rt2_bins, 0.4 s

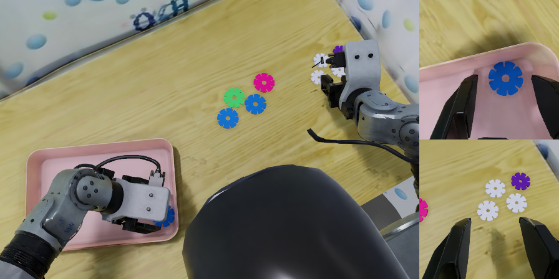R 271 -277 78, 69 -22 -69, -30 -95 0, 41. L 182 103 40, -31 -47 -83, -84 53 1, 51. Camera 87 48 713, 25 -11 -96, -39 -92 0

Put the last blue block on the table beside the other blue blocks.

0 127 129 129 128 127 128 126 127 129 124 126 129 127 95
